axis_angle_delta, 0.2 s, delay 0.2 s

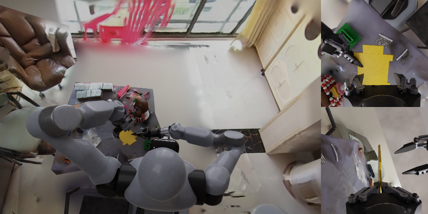R 339 211 141, -9 99 -11, 31 13 94, 4. L 310 254 207, -1 1 -100, -74 67 1, 71. Camera -130 -1 1291, 52 3 -86, 8 -100 1

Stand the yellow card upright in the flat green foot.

right position: -0.7 -3.5 0.9; rotation: -0.49 0.84 -0.23 17.6; gripper: 0.0
left position: 1.9 0.6 0.8; rotation: -0.48 -0.67 0.56 0.5; gripper: 7.2
